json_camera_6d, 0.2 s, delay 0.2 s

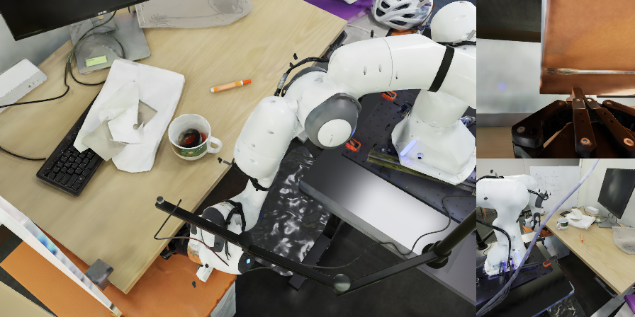R -234 223 1382, -75 -8 66, -48 76 -45, 0. Camera 1183, 0 -51 -86
{"arm": {"position": [-0.234, 0.223, 1.382], "rotation": [0.460, 0.648, 0.607, -0.476, 0.757, -0.447], "gripper": 0.000}}

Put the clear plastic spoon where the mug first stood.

{"arm": {"position": [-0.235, 0.227, 1.404], "rotation": [0.468, 0.647, 0.602, -0.482, 0.758, -0.439], "gripper": 0.000}}
